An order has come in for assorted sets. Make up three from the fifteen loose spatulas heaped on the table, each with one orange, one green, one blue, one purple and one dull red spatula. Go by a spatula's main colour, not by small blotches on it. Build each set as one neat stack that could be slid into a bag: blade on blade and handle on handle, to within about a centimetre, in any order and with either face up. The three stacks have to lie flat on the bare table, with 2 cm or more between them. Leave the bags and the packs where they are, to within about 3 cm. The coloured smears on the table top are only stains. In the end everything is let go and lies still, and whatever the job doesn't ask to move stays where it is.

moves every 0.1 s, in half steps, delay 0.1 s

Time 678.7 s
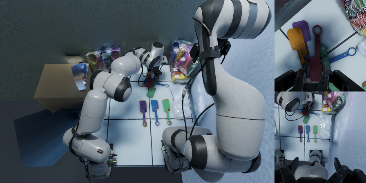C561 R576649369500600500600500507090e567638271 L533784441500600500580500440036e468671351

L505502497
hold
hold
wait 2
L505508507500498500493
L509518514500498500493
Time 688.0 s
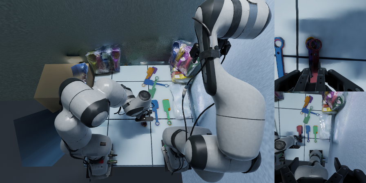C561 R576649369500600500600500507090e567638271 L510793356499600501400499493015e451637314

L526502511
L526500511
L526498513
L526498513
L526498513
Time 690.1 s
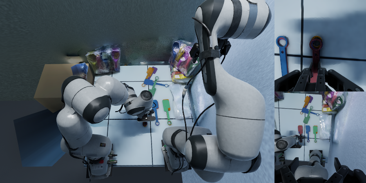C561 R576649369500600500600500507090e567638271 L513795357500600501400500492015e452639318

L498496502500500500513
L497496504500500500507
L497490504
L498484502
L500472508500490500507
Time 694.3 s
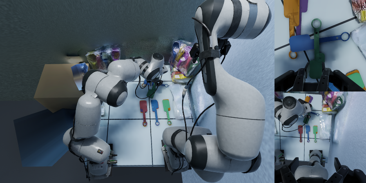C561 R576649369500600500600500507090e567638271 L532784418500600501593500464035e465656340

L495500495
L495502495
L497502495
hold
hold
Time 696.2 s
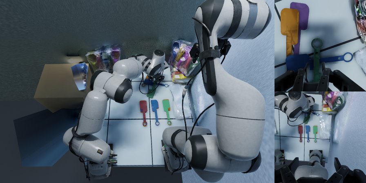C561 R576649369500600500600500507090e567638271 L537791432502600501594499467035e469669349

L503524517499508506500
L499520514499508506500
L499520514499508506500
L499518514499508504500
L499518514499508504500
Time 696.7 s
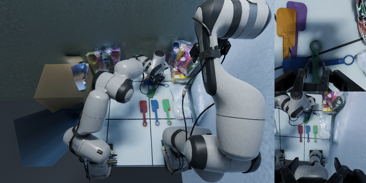C561 R576649369500600500600500507090e567638271 L538794433502600500594499467035e470672351

L501516515499506504500
L501516515499506504500
L501516515499506504500
L501514515499506504500
L501508515501504504500
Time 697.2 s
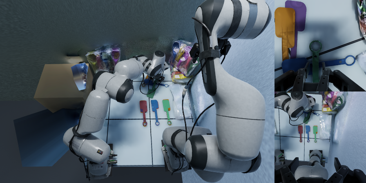C561 R576649369500600500600500507090e567638271 L538796433501600500594499466035e471673351

L500502510
L501498506
hold
hold
L496498497
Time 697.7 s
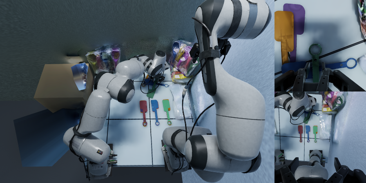C561 R576649369500600500600500507090e567638271 L539797435500600500593500464035e472675352

L496498497
L496498497
L496498497
L496498497
L498498498
L498498498
L498498498500500500464
L499500496500500500464
L499500496500500500465
L499502496498500500481
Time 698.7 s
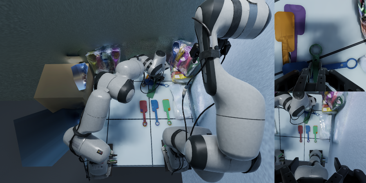C561 R576649369500600500600500507090e567638271 L539797435499600501593501464018e472675352

L499500496498500500484
L499500496498500500484
L499490496498500500484
L499480496
L499464496
L501446496
L503438496
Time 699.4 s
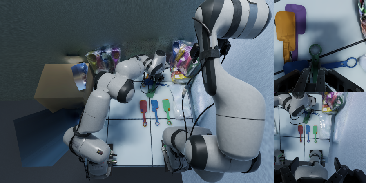C561 R576649369500600500600500507090e567638271 L538796435499600500593501464016e472675352

L503436496
L503448494
L503462493
L503476493
L504486491
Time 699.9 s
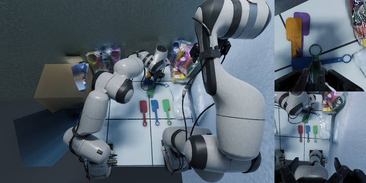C561 R576649369500600500600500507090e567638271 L538786436498600501593502464016e471670350

L504492491
L504494491
L504492491
L505492493
L505492493
L503494494
L501496496
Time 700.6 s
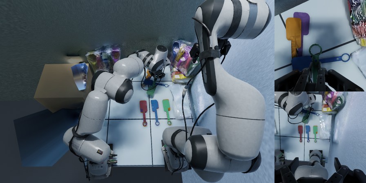C561 R576649369500600500600500507090e567638271 L538785435498600501593502464016e470670349

hold
hold
hold
hold
hold
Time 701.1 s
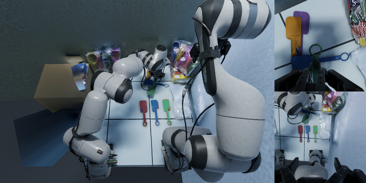C561 R576649369500600500600500507090e567638271 L538784435500600500593500464016e470669349

hold
L500500492500510500490
L500500482500522500490
L499500453500552500490
L498498428502578500490
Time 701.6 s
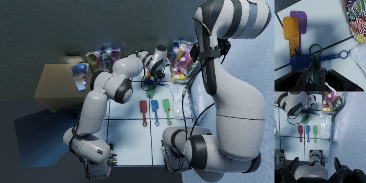C561 R576649369500600500600500507090e567638271 L539784433500600499590500457016e469668349

L494496393504608501490
L489494369506626501490
L484494350506638501490
L482492342508642500490
L480492343508644500490
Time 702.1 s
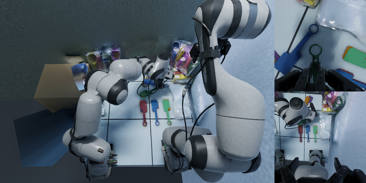C561 R576649369500600500600500507090e567638271 L540785410499600496538496408016e465659342

L477494345510646500490
L479494347510646500490
L482494350511646498490
L484494352509646498490
L486494355509646496490
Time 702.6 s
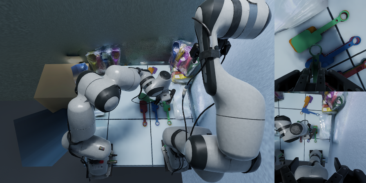C561 R576649369500600500600500507090e567638271 L538785378498600497447496416016e459647331

L487502377511636496490
L491510398511624496490
L497522434511594496490
L504528460509568494490
L511532488507540493490
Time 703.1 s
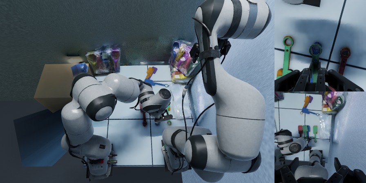C561 R576649369500600500600500507090e567638271 L535788354496600500402496479016e457642323

L518532501505522493490
L523528509503510493490
L529528510502506492490
L531522508502502492490
L533516506502502492490
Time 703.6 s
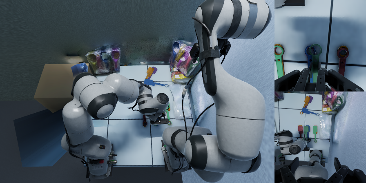C561 R576649369500600500600500507090e567638271 L533793352496600502400496491016e458643324

L533510506502500492490
L535506509503500493490
L535502511503500493490
L535502511503500493490
L535502511503500493490
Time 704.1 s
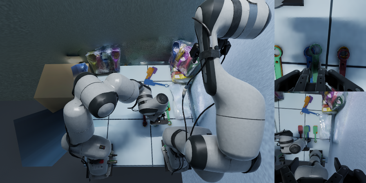C561 R576649369500600500600500507090e567638271 L533795352496600501400497492016e458644326

L531504508503498494490
L523504507
L514504503
L506502501
hold
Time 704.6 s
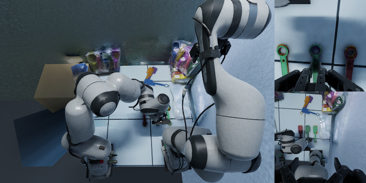C561 R576649369500600500600500507090e567638271 L537795353500600502400500492016e459645327

L498498502
L496496501
L496496501
L496496501
L496496501
L496496501
L496496501
L496496501
L496496501502500500514
L496496501500500500513
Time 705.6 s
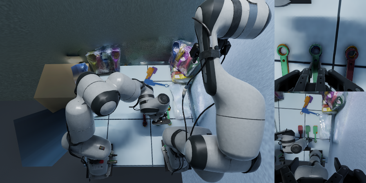C561 R576649369500600500600500507090e567638271 L537795353500600502400500492016e459645328

L496496501500500500513
L496496501500500500506
L496490499
L496484497
L498470500500490500507
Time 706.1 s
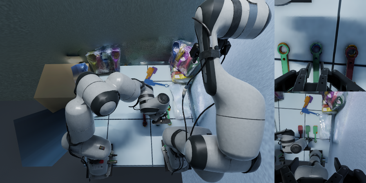C561 R576649369500600500600500507090e567638271 L537795354500600503400500491029e459645328

L497460504500480502507
L497452516498450502507
L499450528497424504500
L505454548497396504500
L512462563495378503500
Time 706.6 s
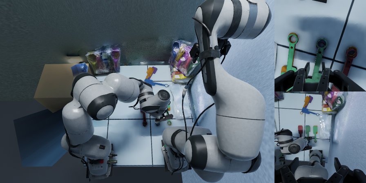C561 R576649369500600500600500507090e567638271 L538788358501600504406502465036e458642323

L520476575496368501500
L526488578494364501500
L530500575492362500500
L535510572488360498500
L537520570488360498500
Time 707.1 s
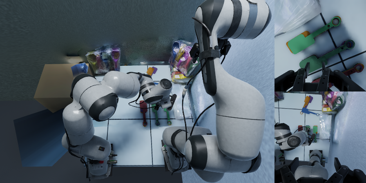C561 R576649369500600500600500507090e567638271 L539781374499600506466505406036e458643323

L537526572488360498500
L536528574488362498500
L538528575488362498500
L538528575488362498500
L538526575488360498500
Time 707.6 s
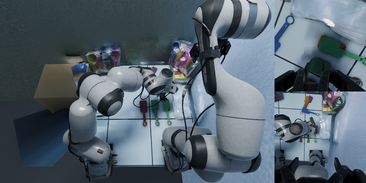C561 R576649369500600500600500507090e567638271 L543780390500600504554504416036e463647329

L536526576490360500500
L536528576490362500500
L536528576490362500500
L538530579490362500500
L536532578490362500500
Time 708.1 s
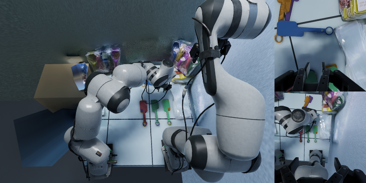C561 R576649369500600500600500507090e567638271 L547779405501600503600499492036e469654334

L537532581492362500500
L537534581492362500500
L537534581492362500500
L535534570492374500500
L533536561492384500500
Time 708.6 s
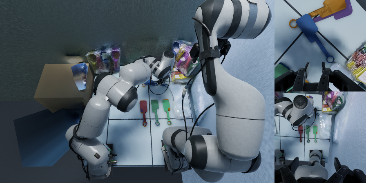C561 R576649369500600500600500507090e567638271 L551779421501600503567497574036e477662338

L528536542491414502500
L523534527491438502500
L520532510493466503500
L516530501493482503500
L511530494493492503500
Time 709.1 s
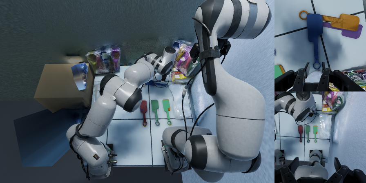C561 R576649369500600500600500507090e567638271 L553780430501600503525497597036e481669341

L508530491491496502500
L508530491491498502500
L506530491493498503500
L507528493
L507522495
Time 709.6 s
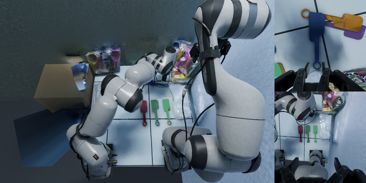C561 R576649369500600500600500507090e567638271 L554781429501600501521499598036e482670341

L504510499
hold
L498494502
L496492501
L496496497
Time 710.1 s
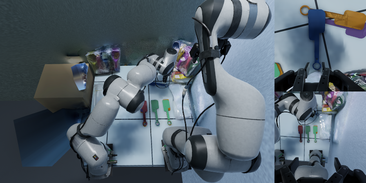C561 R576649369500600500600500507090e567638271 L555784429500600501521499598036e484673342

L497498495
L497498495
L497498495
L497498495
L497498495
L497498495
L491510496
L484522497
L469540502
L456554508
L459560510
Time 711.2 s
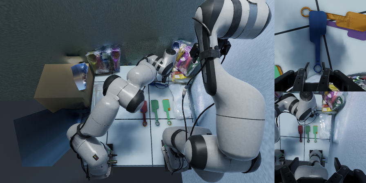C561 R576649369500600500600500507090e567638271 L552787429499600499522501598036e484673342

L467560512500502498500
L484550509
L498540508
L508532510
L511528508505502495500
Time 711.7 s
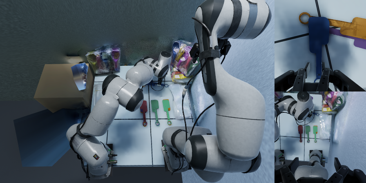C561 R576649369500600500600500507090e567638271 L546794429498600498522503598036e483674344

L511526508505502495500
L511526508
L509522506
L511518506
L511516506
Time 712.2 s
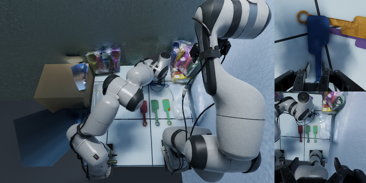C561 R576649369500600500600500507090e567638271 L546797429498600499522502597036e483675344

L511514508
L511514508
L509512506
L506510503
L502504502
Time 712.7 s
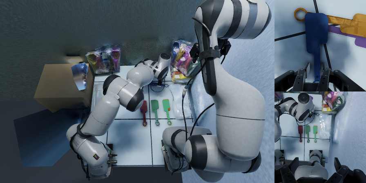C561 R576649369500600500600500507090e567638271 L547798430499600500523500597036e484676344

hold
hold
hold
hold
hold
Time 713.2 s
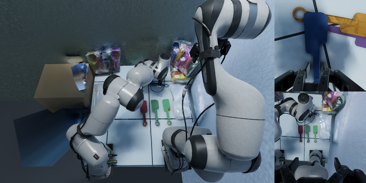C561 R576649369500600500600500507090e567638271 L547799430500600500523500597036e483676345

hold
L502498500500500500464
L502500500500498502464
L502500500500498502465
L500502498498498502481
L498502498498498502485
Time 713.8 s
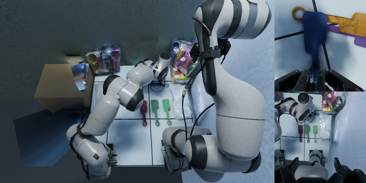C561 R576649369500600500600500507090e567638271 L547798430500600500523499597015e483676345

L498502498498498502485
L498492498498498502485
L498482498
L500464498
L500448500
L498438500
L496434497
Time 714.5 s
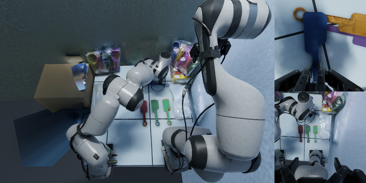C561 R576649369500600500600500507090e567638271 L548796430500600500523500597015e483676344

L493444497
L493456497
L491470496
L491480496
L489486496
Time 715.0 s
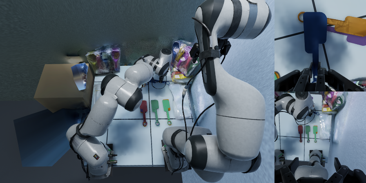C561 R576649369500600500600500507090e567638271 L549788431501600500523500597015e482672343

L489490496
L489490496
L489490496
L489490496
L490490498
L490492498
L493494497
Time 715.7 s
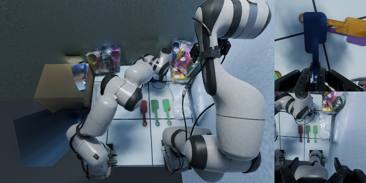C561 R576649369500600500600500507090e567638271 L548787430501600499523501597015e482672343

L494498497
L497502495
L498502498
hold
hold
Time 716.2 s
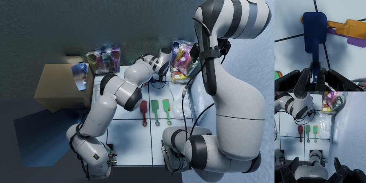C561 R576649369500600500600500507090e567638271 L547786430500600499522501598015e481671342

hold
hold
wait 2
L502498492502508500490
L503494482502514500490
L509490453502532500490
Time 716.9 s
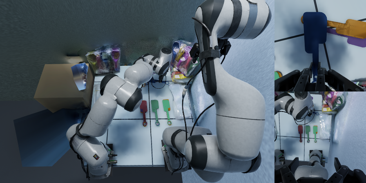C561 R576649369500600500600500507090e567638271 L547786429499600499522501598015e481670342

L514488427500548498490
L520488388501566496490
L522488358499576496490
L522490337499582496490
L519492328499584496490
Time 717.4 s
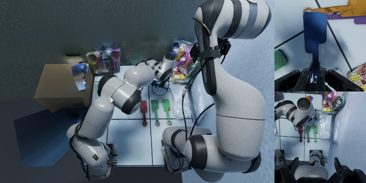C561 R576649369500600500600500507090e567638271 L551785413499600499551502586015e480663335

L519492328501586496490
L518494332501586496490
L518496336501586496490
L519496339499586496490
L519506361499582496490
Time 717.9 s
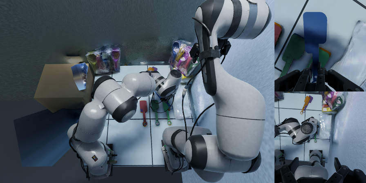C561 R576649369500600500600500507090e567638271 L556785383499600498585502553015e477652325

L517514383501576494490
L513524423501558494490
L512534451501544494490
L510534480501528496490
L513536496501516496490
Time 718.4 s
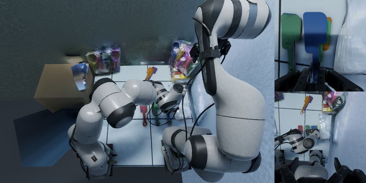C561 R576649369500600500600500507090e567638271 L557788360498600497599502515015e476649319

L517532505501510496490
L519530508501508496490
L521524508501508496490
L520518510501508496490
L520512510501508496490
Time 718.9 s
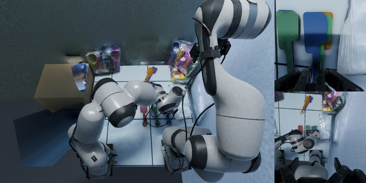C561 R576649369500600500600500507090e567638271 L556793358498600497599502511015e477650320

L520510510501506496490
L522508510501506494490
L522508510501506494490
L520508510501506496490
L518508510499506496490
L517508509499506496490
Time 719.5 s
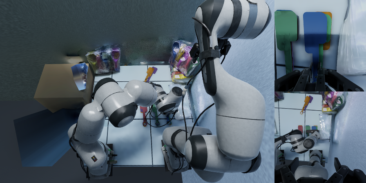C561 R576649369500600500600500507090e567638271 L557794359499600498599502510015e477650321

L517504509
L513502509
L509500506
L506498503
hold
